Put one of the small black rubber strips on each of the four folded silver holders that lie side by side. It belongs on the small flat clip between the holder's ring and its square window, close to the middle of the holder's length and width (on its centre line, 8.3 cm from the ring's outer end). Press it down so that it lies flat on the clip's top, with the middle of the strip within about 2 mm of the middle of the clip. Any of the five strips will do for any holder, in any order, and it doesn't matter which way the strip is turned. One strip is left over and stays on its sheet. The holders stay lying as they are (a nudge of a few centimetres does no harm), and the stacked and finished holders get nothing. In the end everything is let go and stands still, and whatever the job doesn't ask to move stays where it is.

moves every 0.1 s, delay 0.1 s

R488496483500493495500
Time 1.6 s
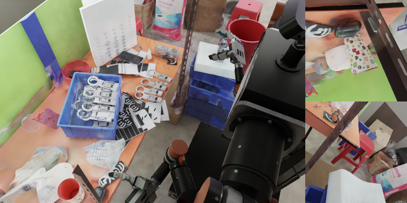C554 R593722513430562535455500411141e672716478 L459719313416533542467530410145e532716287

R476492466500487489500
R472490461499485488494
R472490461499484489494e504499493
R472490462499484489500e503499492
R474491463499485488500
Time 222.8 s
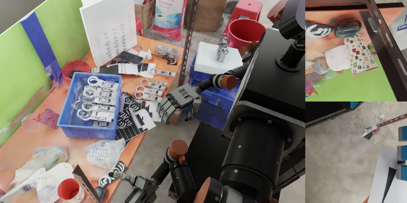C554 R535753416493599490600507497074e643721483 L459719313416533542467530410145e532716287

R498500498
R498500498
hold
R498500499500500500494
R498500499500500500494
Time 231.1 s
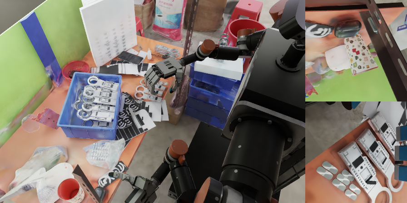C554 R517744457496599486600503491068e632714503 L459719313416533542467530410145e532716287

R499501501
R499501501
R499501502
R499501502
hold
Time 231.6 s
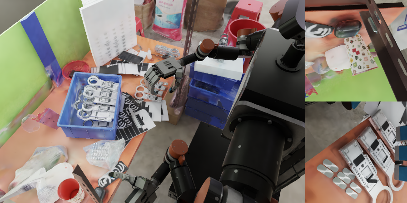C554 R517745458496599486600503491068e631714503 L459719313416533542467530410145e532716287

hold
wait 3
R499501500499501500500
R499502499
R500504499
R500503500
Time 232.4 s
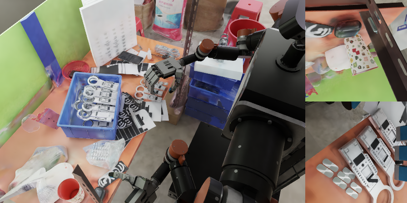C554 R516745458495599485599503490068e631714502 L459719313416533542467530410145e532716287

R500502500
R500503500
R500503500
R500503500
R500503500
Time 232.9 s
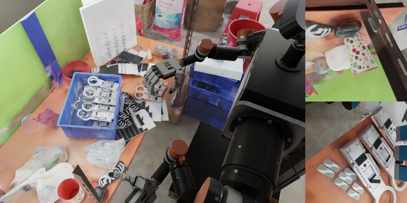C554 R516747458495599485599503490068e631714502 L459719313416533542467530410145e532716287

R500503500
R499502500
R499502500
R500503500
R500503500
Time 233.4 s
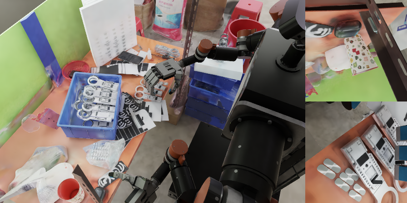C554 R516748458495599485599503490068e631714501 L459719313416533542467530410145e532716287

R500502500
R500502500
R500502500
R500502500
R500502500
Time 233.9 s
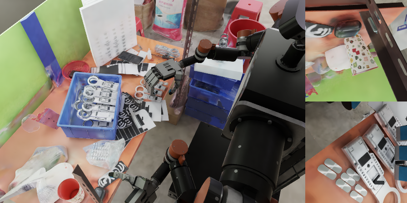C554 R516749458495599485599503490068e631714501 L459719313416533542467530410145e532716287

hold
hold
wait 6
R500501500
R499502500
R500502500
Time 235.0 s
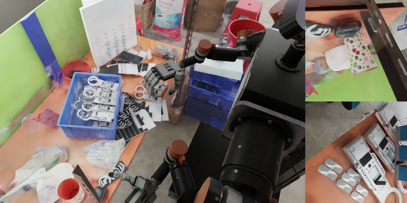C554 R516750458495599485599503490068e631714501 L459719313416533542467530410145e532716287

R500502500
hold
hold
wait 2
R500500500
R500499500
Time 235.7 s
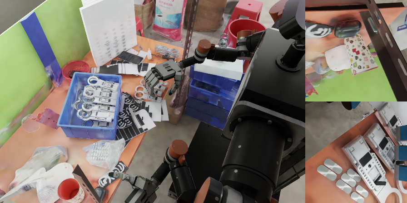C554 R516750458495599485599503490068e631714500 L459719313416533542467530410145e532716287

R501499500
R502500501
hold
hold
hold
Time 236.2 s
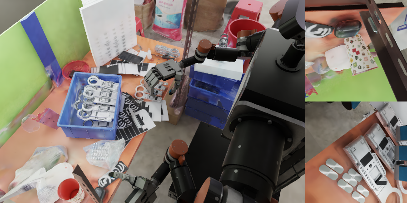C554 R516750458495599485599503490068e631714501 L459719313416533542467530410145e532716287

hold
R502500501500500500508
R503500502500500500508
R503500502500500500505
R503500502
R503500502500500500508
R503500501500500500508
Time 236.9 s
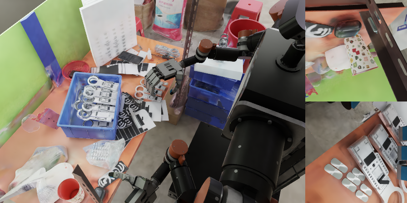C554 R518750459495599485599503490078e633714501 L459719313416533542467530410145e532716287

R502500501500500500505
R502500501
R502500501
R502500502
R502500502500500500508
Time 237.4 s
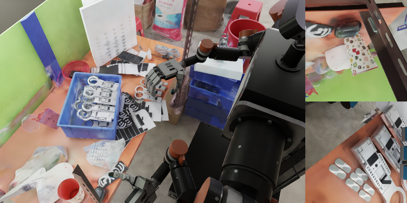C554 R519750460495599485599503490081e634715502 L459719313416533542467530410145e532716287

R502501501500500500508
R502501501
R502500501
R502500501
R502500501
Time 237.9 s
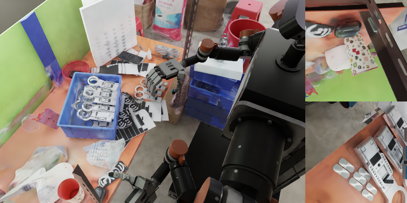C554 R520750460495599485599503490088e635715502 L459719313416533542467530410145e532716287

R502500501
hold
hold
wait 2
R500498500
R500495500
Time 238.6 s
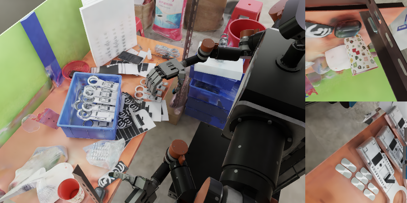C554 R521749461495599485599503490088e635715503 L459719313416533542467530410145e532716287

R500494500
R500494500
R498496501
R497498502
R497499502
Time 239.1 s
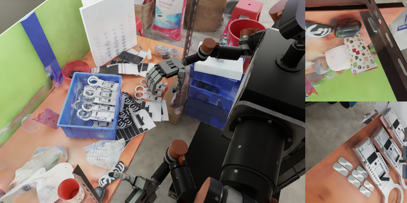C554 R520747461495599485599503490088e635714504 L459719313416533542467530410145e532716287

R498499502
R498499501
R498500501
R498500501
R498499501
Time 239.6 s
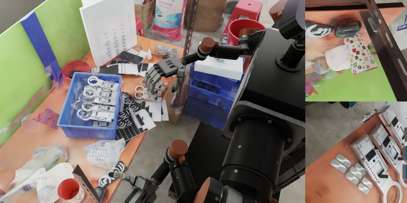C554 R519747462495599485599503490088e634714504 L459719313416533542467530410145e532716287

R498499501
R498500501
R498500501
R498500501
R498500502
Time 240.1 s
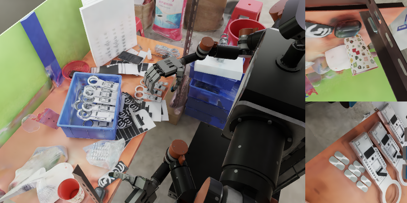C554 R518747462495599485599503490088e633714504 L459719313416533542467530410145e532716287

R497499502
R497499501
hold
hold
hold
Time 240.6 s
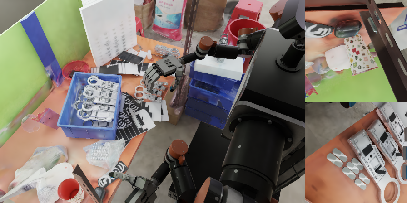C554 R517747463495599485599503490088e632713504 L459719313416533542467530410145e532716287

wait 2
R499501500
R498503500
R498503499
R498502499
R498501500
R499501500
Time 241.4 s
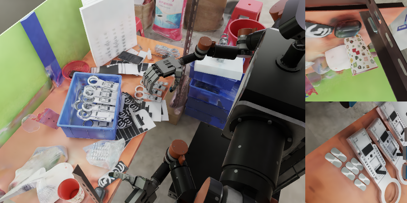C554 R516748463495599485599503490088e631713503 L459719313416533542467530410145e532716287

R499502500
R500502500
R500502500
R500503500
R500502500
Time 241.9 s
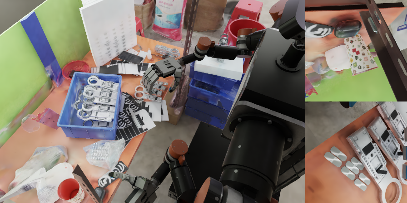C554 R516749463495599485599503490088e631713503 L459719313416533542467530410145e532716287

R500502500
R500502500
R500502500
R500503500
R500503500
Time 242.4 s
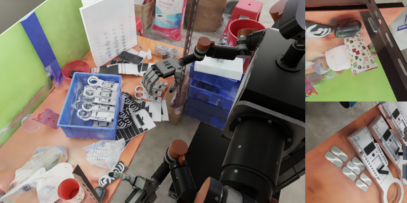C554 R516750463495599485599503490088e631713502 L459719313416533542467530410145e532716287

R500502499
hold
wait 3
R500501500
hold
R500502500
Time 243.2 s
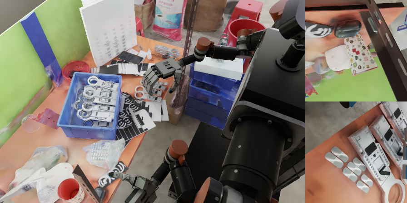C554 R516750463495599485599503490088e631713502 L459719313416533542467530410145e532716287

R500502500
hold
hold
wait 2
R500498500
R500495500
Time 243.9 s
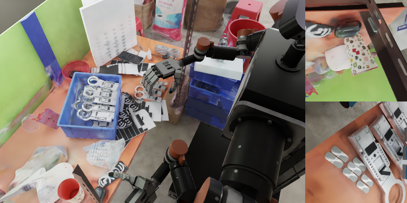C554 R516750462495599485599503490088e631713502 L459719313416533542467530410145e532716287

R500491499
R500488498
R500487497501499500500
R500489498
R499491495501498500500
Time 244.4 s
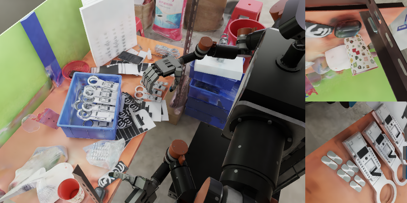C554 R516744461496599485600503491088e630713504 L459719313416533542467530410145e532716287

R498493490
R498493489501498500500
R499496488501497500500
R499499487500497500500
R499500486500497500500e494502490
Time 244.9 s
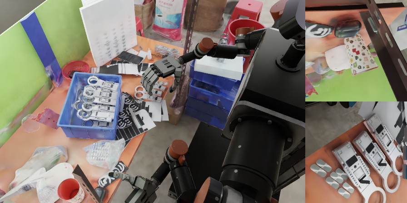C554 R516742455497599486600502496088e628712503 L459719313416533542467530410145e532716287

R499500490e495502490
R498500490500498500500
R498500487501497500500
R498499486501497500500
R499500486500497499500
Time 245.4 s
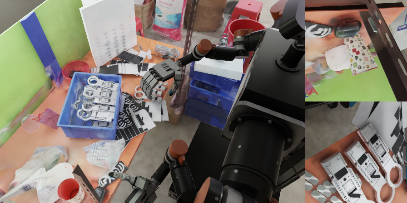C554 R515742449498599487600502500088e625712500 L459719313416533542467530410145e532716287

R499500491
R499500491501498500500
R499500487501497500500
R498500486500497500500
R498500486500497500500
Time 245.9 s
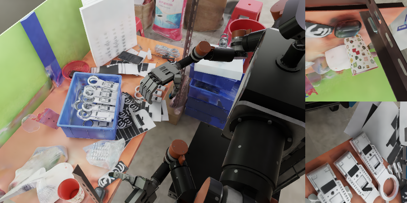C554 R514742443499599487600501505088e622712497 L459719313416533542467530410145e532716287

R499499489
R499499489501498500500e495500490
R498500487501497500500e493500488
R498500485500497500500
R498499486500497500500
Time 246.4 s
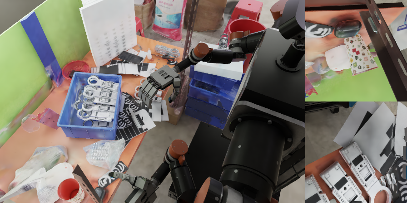C554 R513742436500599488600501510088e619711494 L459719313416533542467530410145e532716287

R499499489501497500500
R498500489501497500500
R498501487
R498500486500497500500
R499500486501497500500
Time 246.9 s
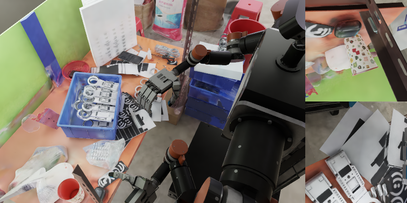C554 R513742429501599489599501515088e615710491 L459719313416533542467530410145e532716287

R499500490
R499502492500498500500
R498503492
R498502491500498499500
R499503491
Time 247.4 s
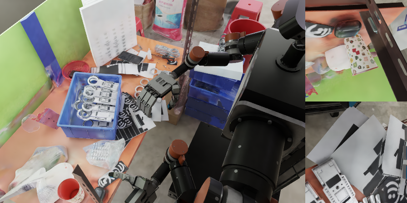C554 R512743424502599489598500518088e612709488 L459719313416533542467530410145e532716287

R499503493501498500500e497499491
R500502494
R500500495
R499502496
R499503496500499500500
